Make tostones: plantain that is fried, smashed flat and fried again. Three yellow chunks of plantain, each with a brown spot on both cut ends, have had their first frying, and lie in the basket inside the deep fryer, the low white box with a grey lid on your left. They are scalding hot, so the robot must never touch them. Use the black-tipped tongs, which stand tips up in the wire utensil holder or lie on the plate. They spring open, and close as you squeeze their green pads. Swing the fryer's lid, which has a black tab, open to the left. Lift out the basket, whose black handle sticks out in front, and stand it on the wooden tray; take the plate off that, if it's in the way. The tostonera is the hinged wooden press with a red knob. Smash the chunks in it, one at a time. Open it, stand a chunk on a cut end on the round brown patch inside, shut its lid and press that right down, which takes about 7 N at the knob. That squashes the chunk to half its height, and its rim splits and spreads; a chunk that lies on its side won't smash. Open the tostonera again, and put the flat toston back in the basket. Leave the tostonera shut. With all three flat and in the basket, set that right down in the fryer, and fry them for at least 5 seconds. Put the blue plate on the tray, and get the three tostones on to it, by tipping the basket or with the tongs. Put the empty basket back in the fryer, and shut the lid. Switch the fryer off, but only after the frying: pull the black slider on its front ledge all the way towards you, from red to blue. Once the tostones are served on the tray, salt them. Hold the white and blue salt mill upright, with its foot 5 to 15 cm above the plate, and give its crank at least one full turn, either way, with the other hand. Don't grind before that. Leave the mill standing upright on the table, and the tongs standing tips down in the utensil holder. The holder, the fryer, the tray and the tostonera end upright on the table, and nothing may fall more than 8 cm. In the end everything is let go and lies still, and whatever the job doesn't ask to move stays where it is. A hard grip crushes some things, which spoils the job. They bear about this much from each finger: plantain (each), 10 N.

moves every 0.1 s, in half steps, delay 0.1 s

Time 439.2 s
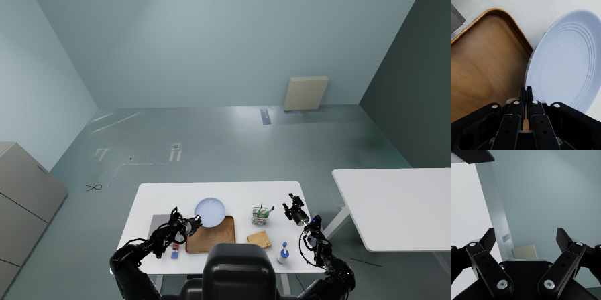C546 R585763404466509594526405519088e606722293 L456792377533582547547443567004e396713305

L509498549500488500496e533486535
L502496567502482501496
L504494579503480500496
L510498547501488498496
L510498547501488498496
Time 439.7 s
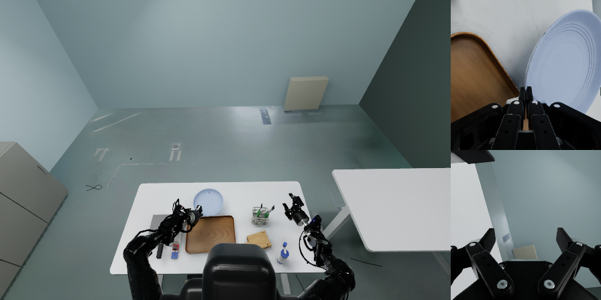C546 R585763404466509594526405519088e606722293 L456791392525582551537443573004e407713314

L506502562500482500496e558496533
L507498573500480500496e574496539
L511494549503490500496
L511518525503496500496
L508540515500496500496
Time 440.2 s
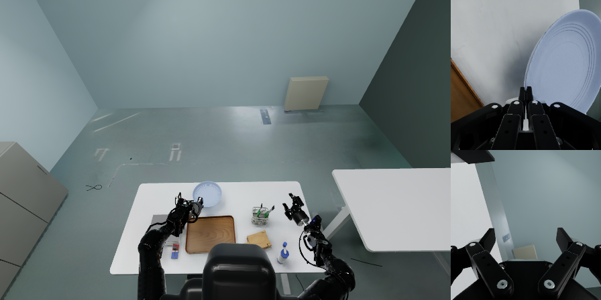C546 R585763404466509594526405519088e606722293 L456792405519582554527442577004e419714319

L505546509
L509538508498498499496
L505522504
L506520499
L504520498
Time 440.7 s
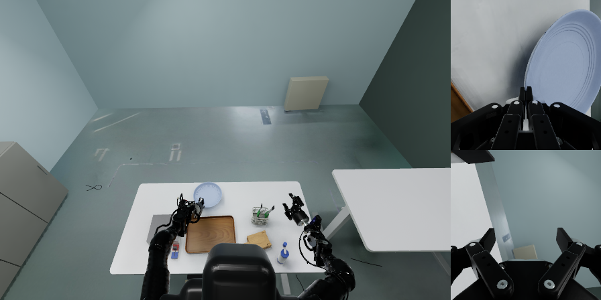C546 R585763404466509594526405519088e606722293 L457799408517582555525443578004e427719320

L503522497
L503520497
L503520497
L503520497
L503518497
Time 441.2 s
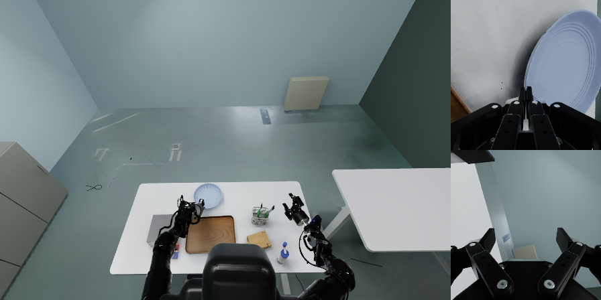C546 R585763404466509594526405519088e606722293 L457803408518582555524443578004e430721320

L503512497499500502516
L504506498500500500516
L504504498500500500512
L503502497
L503504497
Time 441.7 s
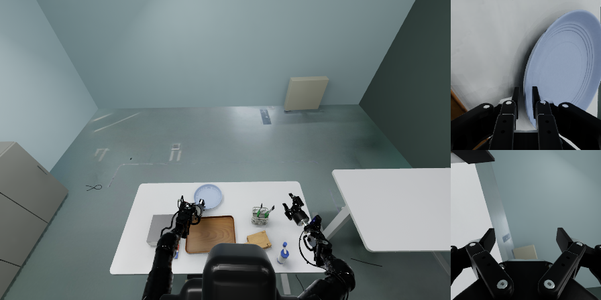C546 R585763404466509594526405519088e606722293 L457805408517582555524443578019e432723320

L500504497
L500504497
L503502497
hold
hold
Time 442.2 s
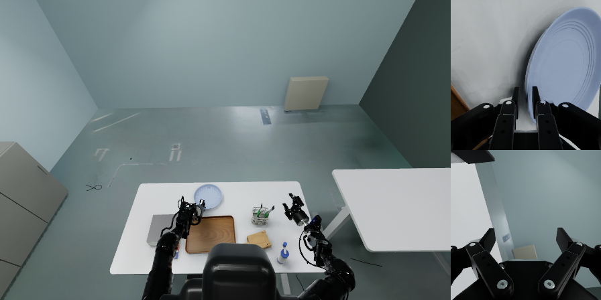C546 R585763404466509594526405519088e606722293 L458805408518582554524443578019e432723320

hold
hold
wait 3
L492466478
L485434456503500500500
L469428450513496497506e370456472
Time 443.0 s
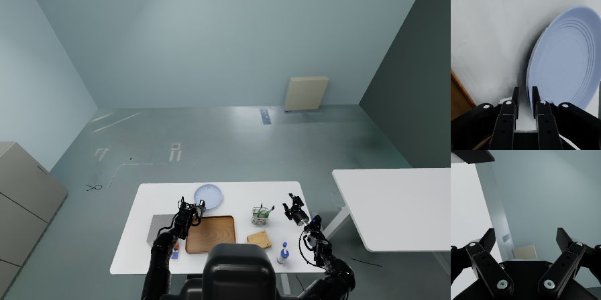C546 R585763404466509594526405519088e606722293 L458802405517582555524443578019e426721319

L461438457522492495506e390474460
L459464455525490495510
L461474459528488495507
L464480459529486493510
L464482459529486493507
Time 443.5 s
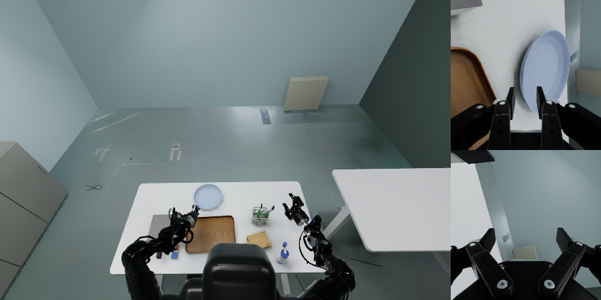C546 R585763404466509594526405519088e606722293 L450789395515566573516425564031e402718309

L465484458528488495511
L467484459528488495508
L468490457526486493510
L469496456524484494506
L473514457515480497506
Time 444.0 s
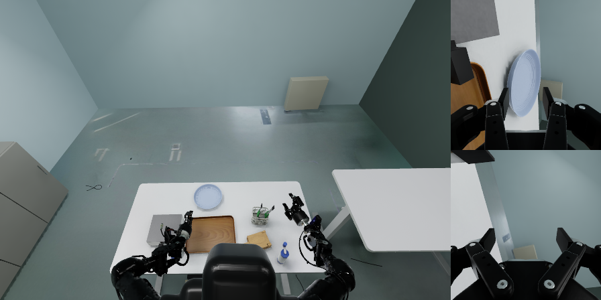C546 R585763404466509594526405519088e606722293 L441783386508542590505409542047e395727294

L482526462508480496500
L492524472501484498500
L495534475493484499500e560602397
L489540473491480498500e564580418
L496546471491484495500
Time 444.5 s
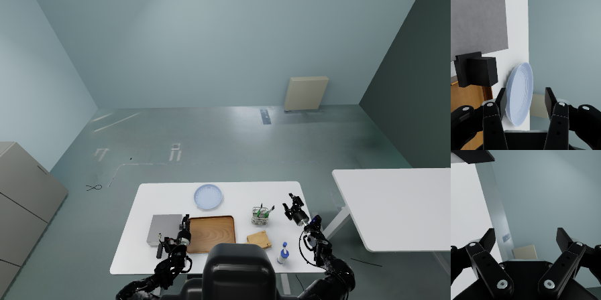C546 R585763404466509594526405519088e606722293 L437785381496535594501406535051e401743277

L503530481494490495500
L501518490497492497500
L499518492497492497500
L499520492497492497500
L499516492498492499500
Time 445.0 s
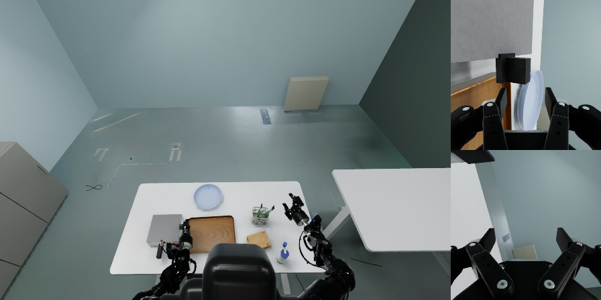C546 R585763404466509594526405519088e606722293 L437791377489538592496407538051e409751270

L501512493
L501508496
Le512506492
Le511506493
L504506498
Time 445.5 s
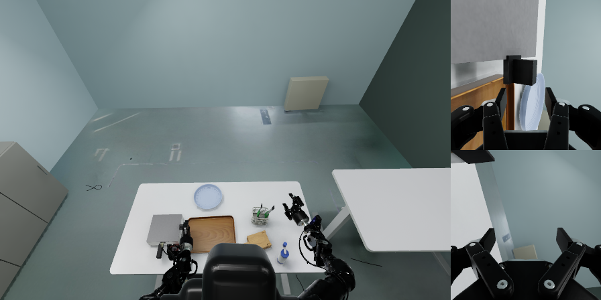C546 R585763404466509594526405519088e606722293 L436792376486538591495408538051e413753267

L503504500
hold
hold
R495498491500496484495 L476500501
R487496481499490470495 L453504500
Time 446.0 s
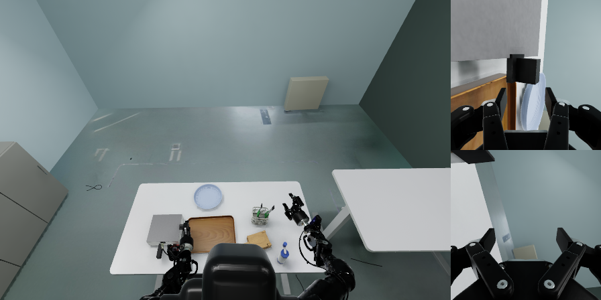C546 R584763404466510594524405519088e606721293 L436793376487539591494408538051e413753267

R488492480499490467492 L455474504503502503500
R493492484499492470495 L472444508507506504500e485494480
R493494486499492476500 L484438513509506502500e497500479
R495494488500494479495 L483440504510504501500
R493494486500494479495 L487432500513506500500
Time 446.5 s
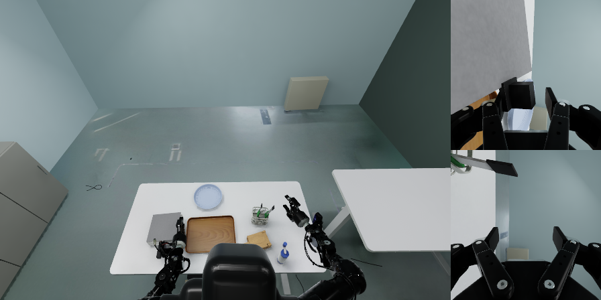C546 R581762400463520591497402521079e611714290 L429784378490535593496406534052e409751263

R492494485498492477500 L482424500514508502500
R495496491500496484500 L487452500509506502500e497498479
R496494492500496484495 L480454499507504504500e498498477
R493498486498494480495 L474446494507504501500
R493492486501494477500 L467432496510508503500
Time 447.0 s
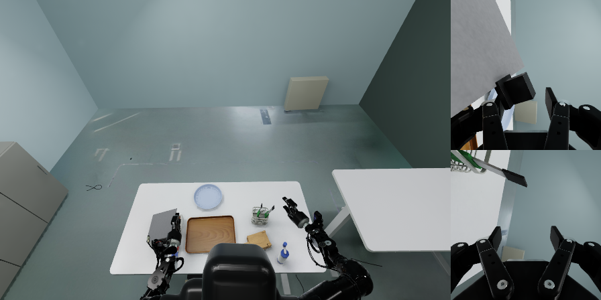C546 R579762396462528588480404522072e613709289 L425769378495526596498403526052e405749259

R495496491500496484500 L477454496506506505500
R495496491499494486500 L469458497498502509500
R495496488498494480500 L457450498493502512500e469474497
R495494488499494476500 L446436499496500515500e464468499
R495494491500496484500 L466458497497500510500
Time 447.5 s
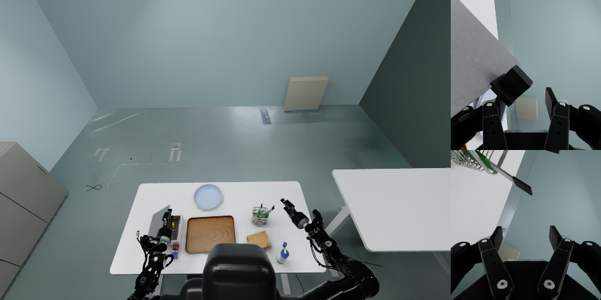C546 R578761393463535586462410521071e615705287 L417756377497527596505404527052e397742257

R495494491502496486491 L463466498495502512500
R493498486500494479491 L446462499493502515500
R490496487498492477495 L433454499490502518500
R495494493499494486500 L457470498493502512500
R496494492500496484495 L453476500490500515500
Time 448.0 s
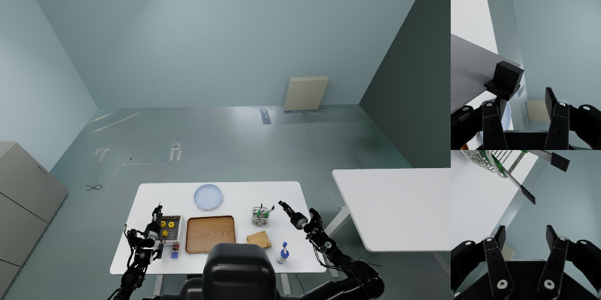C546 R576760391465542584447417519062e616700286 L405747377495532594514407533052e388732258

R493496486500494479495 L440482497483500517500e454422508
R489492485501492477500 L426472501485500521500e450404510
R490494487501492474495 L421480501482500524500
R490494484499492473495 L419488500478500523500
R490494487500494479500 L433492502482498519500e477420515
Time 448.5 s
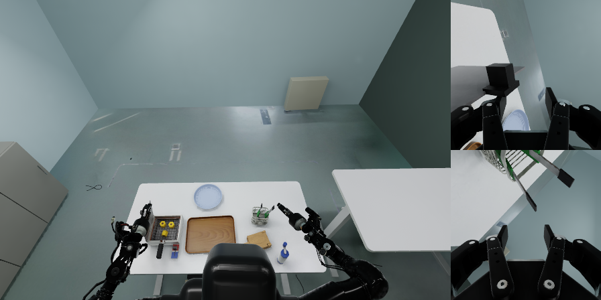C546 R574760387470549582430430516055e617697285 L390744376491546588528416546052e380716260

R489494488501494477494 L433496502480500517500e482416519
R487496487499492473495 L425502500476502522500
R488494490500492479500 L433500502482500519500
R483496489501492474494 L489496485486512517500e497434503
R480502486500492466494 L533494467487524518500e499404492
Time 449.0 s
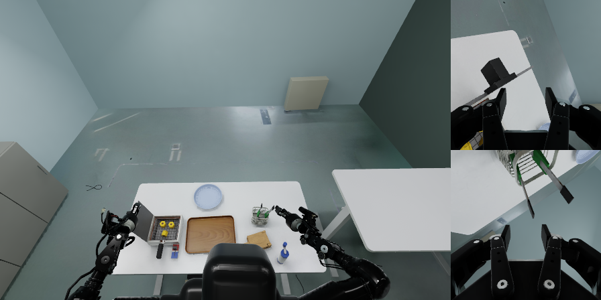C546 R571759384476556580416448512048e616695286 L376745376485559579540430559052e377701264

R460510495503490466489 L537510458485530524500
R448522506505492465492 L530534458484530526500
R459518505503494481495 L526548459484528523500
R476504501 L526554459482528521500
L528556461483528520500
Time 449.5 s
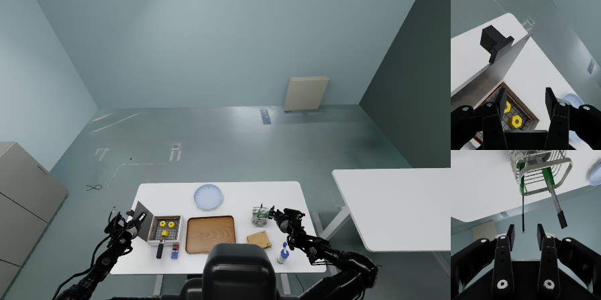C546 R564762383487559580405470506036e613697293 L385750367493566575566447553052e377686262

L528554463485528521500
L528554463485528521500
L531554463485528518500e499510502
L530552465486528517495
L531546469487530518495
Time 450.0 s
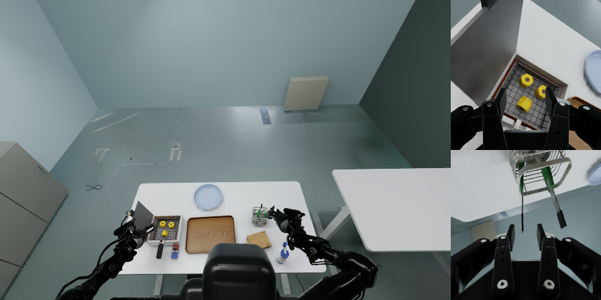C546 R564762383487559580405470506036e613697293 L391765357497575566586469539051e377687262

L533548467487530518500
L531552466486528517500
Re498486506 L521532481491516508500
Re496486507 L518526484494514508500
R500494503 L517530480491518514500
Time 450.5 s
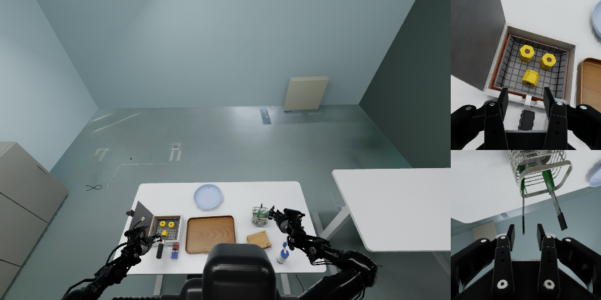C546 R564762383487559579405470506036e613696293 L397775351500581558597485521047e377693262

L522532477491518511500
L515516492496510505500
L511514491496508505500
L509516489495510506500
L513516487495508506500
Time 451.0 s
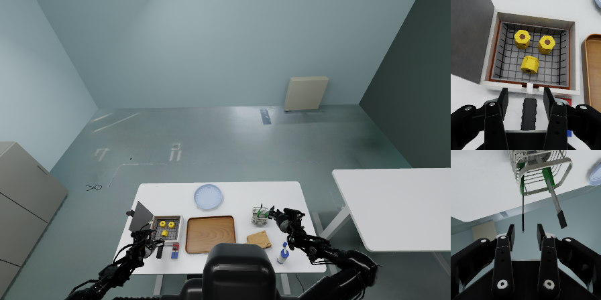C546 R564762383487559580405470506036e613695294 L400781347499584554599494511047e377697263

Re496488507 L509512492496506505500
Re496486507 L509512492497508503500e499500507
R497496503 L506512492497508503500e499498507
L504508495498506506500
L504508495498506506500
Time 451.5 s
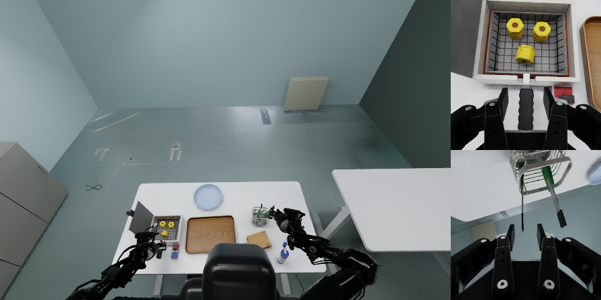C546 R564762383487559580405470506036e612694294 L402784344499586551600499505047e377698264

L507506495
L504502498
hold
hold
hold
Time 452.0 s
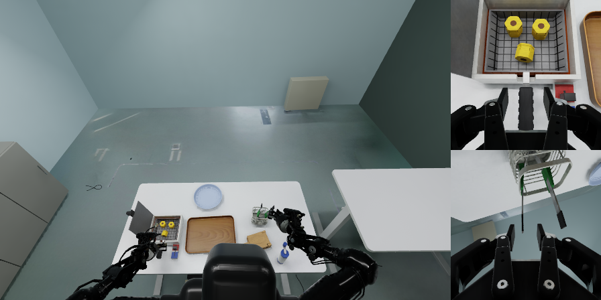C546 R563762383487559580405470506036e612694295 L402785344498586550600500503047e377700264

hold
R499508510500502500493 L501520498500500500495
R499516520500504500493 L500536500500500500495
R496518520 L501540498
R497512510 L503522500
R496510507500500500494 L502518501
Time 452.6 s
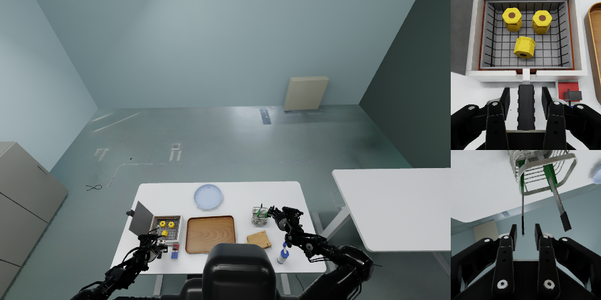C546 R563764387488559580405470508029e610695298 L402791344498587550600501502043e377704264

R498510509500502500494 L499520502
R498510509e490496515 L500520500
R499510507e490492515 L502516501
R499502510 L500514500
R499504510 L500514500
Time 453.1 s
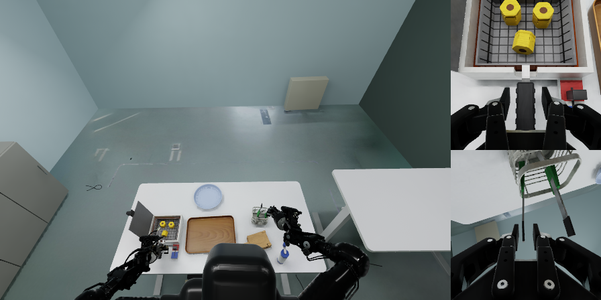C546 R563766389489559580405470508024e609695300 L402795344498587550600501502043e378708264

R498506509500502500500 L499516502
R497506503 L500512500
R499504502498500499476 L502504501500500500460
R502502501498500499476 L499500502500500500460
R500500500500500500488 L499500502500500500471
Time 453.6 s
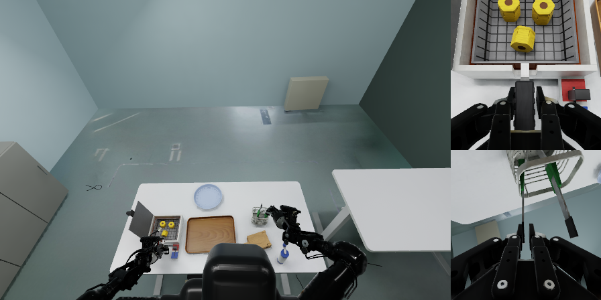C546 R563767390489559580405470509008e608696302 L403798344499587550600500502026e378710265

L497500500500498500478
L497500500500498500477
L500500500500500500477
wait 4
R500456500 L500476500
R500410500 L500450500
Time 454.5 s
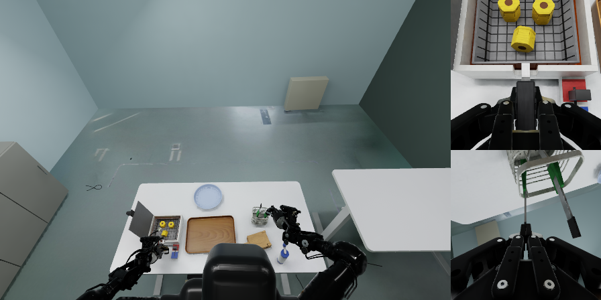C546 R563766390489560580405471509004e608695301 L403797344499587550600500502023e378708265

R502380507 L495430503
R503382505 L493426502
R495404503502500507496 L510426501500504503490
R486424504503500513496e503464484 L527426499500506503490
R480464502502500517496e501478493 L550452500503512503490
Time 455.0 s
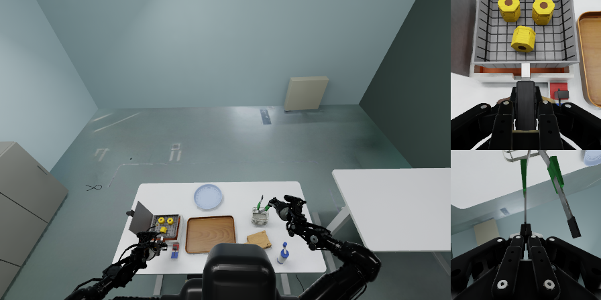C546 R561742390487559580406467509004e611685296 L405781343500587549600499502023e377698264

R475490502503498521496 L562480500503514503490
R473510498502498523496 L576498496501514498490
R486510498498500514496 L555496499503510497490e502516520
R484508500498500514496 L555496499501510498490e501498533
R476508501502498520496 L561492502502512501490
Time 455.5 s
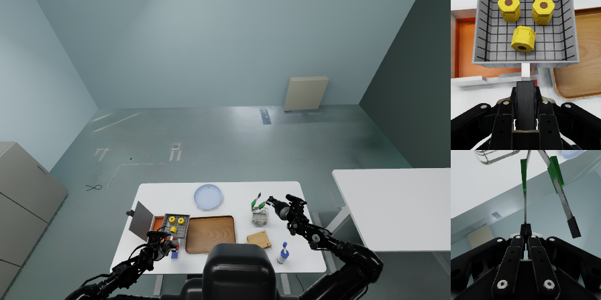C546 R556740390477555580412452507004e611684295 L419778341504587549600500492023e377699268

R473514498499498523496 L578484510506516499490
R483512499498500514496 L549478520509510502490
R482510500500500516496 L552476522509510502490e527440580
R474510499500498521496 L568478518507514501490
R473514498499498523496 L585478517509518502490e564430614
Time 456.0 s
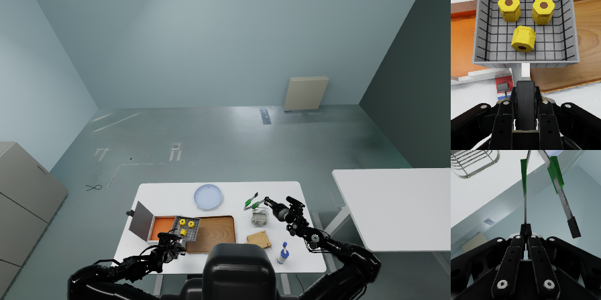C546 R550742390467549580422438506004e611687295 L432780339509588546599499484023e381690284

R483510499498500514496 L563478519509514502490e554446582
R480512499500500516496 L561480514507516501490
R473510501500498521496 L568492502503514500490
R470516498499498523496 L579498496502516501490e584468578
R483510499500500513496 L551496501502512501490
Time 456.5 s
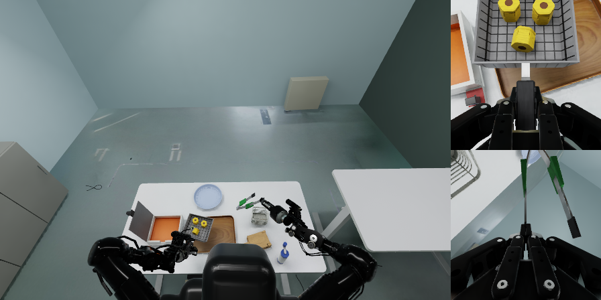C546 R544744390457542580434425504004e611692297 L449778340513587548597500474023e395680304

R476514498499498520496 L548506499502508501490
R462514499501498533496 L555518497e588494560
R457524498499498536496 L545538496500506500490
R454524498499496536496 L517554498500506500490
R453522497500496537496 L497566497e544538532
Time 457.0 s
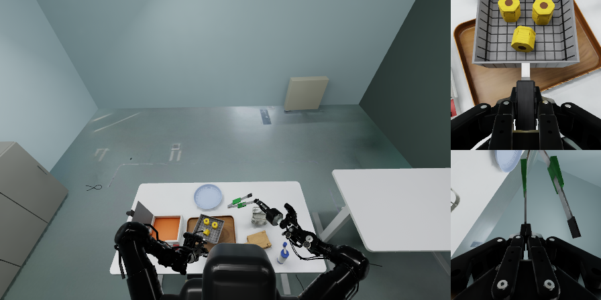C546 R535746390447529580454411502004e609700299 L460782340516586548595500469023e412680317

R453524494499498536496 L499566494e550538531
R453524494498498537496 L503562497
R456522497499496536496 L501558496
R470518498499498520496 L499540494
R473516498499498520496 L501516496e520508507
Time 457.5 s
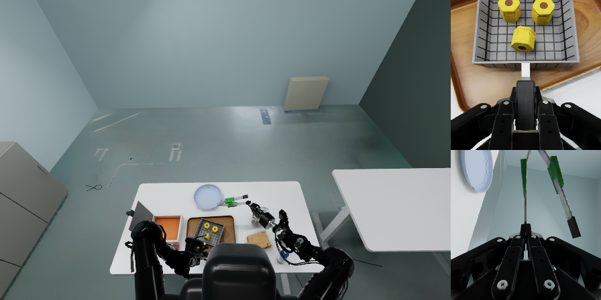C546 R525751389439510578483401500004e604713302 L460797340516586548595500469023e419689322

R470508501501498524496 Le520496507
R470516498499498523496
R481508497500498513496
R486508498498500512496e488536490
R484506500500500513496e486540486
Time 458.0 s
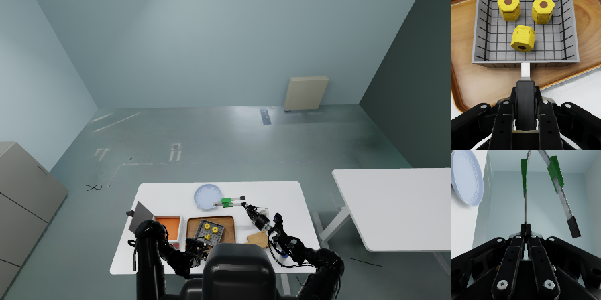C546 R519752390437500578499400499004e599721303 L460798340516586548595500469023e422690323

R483514496498498512496
R484510497498498512496 Le515496504
R484504500500500513496 Le516494503
R484506500500500513496e479538485
R487504500499498507496e484536482
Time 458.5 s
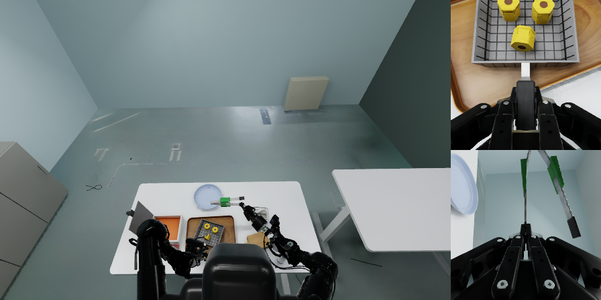C546 R516754389437493577510400499004e595728301 L460798340516586548595500469023e423689324

R496508499
hold
hold
hold
hold
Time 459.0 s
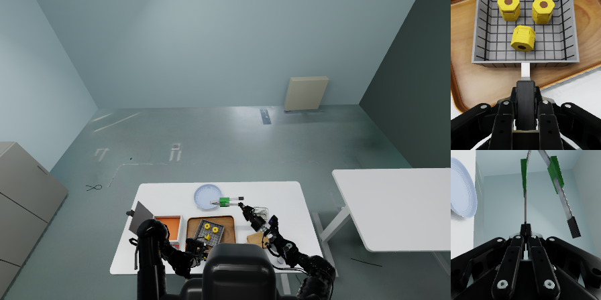C546 R515754389436492577512401499004e593732299 L460798339516586548595500469023e423689324

hold
hold
L498500499500500500517
L498500499500500500517
L500500500500500500515
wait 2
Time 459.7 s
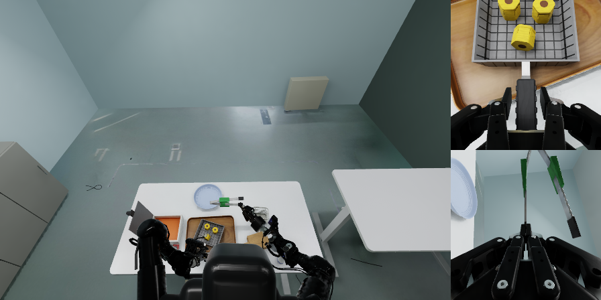C546 R515754389436492577512401500004e593732299 L460798339516587547595500469039e423688323

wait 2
L500456503500500500509
L500412503500500500509
L506408515503496490512
L509424523504494483507
L509444526502490476508e453460466
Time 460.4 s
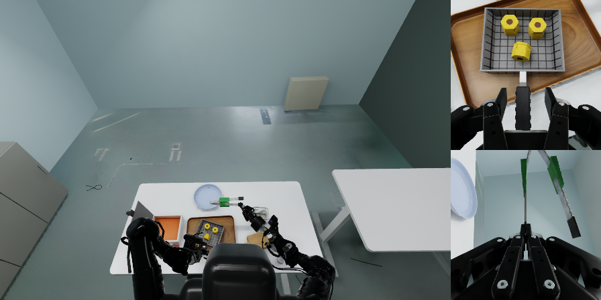C546 R515754389436492577512401500004e593732299 L461785340519586547595496470052e418678319

L513452532503490471505e449478465
L510464532502488470506
L511468533501486467500
L510472532500486466505
L510474532500486466500
